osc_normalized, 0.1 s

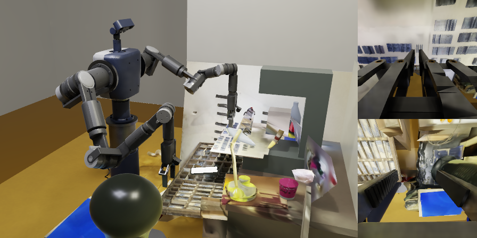R 464 -426 -17, 1 -2 -100, -3 -100 2, 75. L 612 155 52, 1 1 -100, 0 -100 -1, 9. Camera 944 -1615 747, -32 88 -34, 94 34 0

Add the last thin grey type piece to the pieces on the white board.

[0.000, 0.000, 0.000, 0.000, 0.000, 0.000, -1.00, -0.066, -0.007, 0.049, 0.000, 0.000, 0.000, 0.75]
